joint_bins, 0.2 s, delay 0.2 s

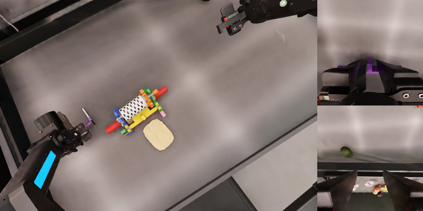R joints -7 112 66 -14 0 -1, 445 -300 328, 48 -7 -87, 10 99 -2, 46. L joints -1 175 116 -20 -2 -4, 493 244 15, 16 2 -99, -5 100 1, 28. Camera 298 22 767, 16 -11 -98, -58 -81 -1

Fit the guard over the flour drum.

128 128 128 128 128 128 141 128 129 129 126 128 128 0
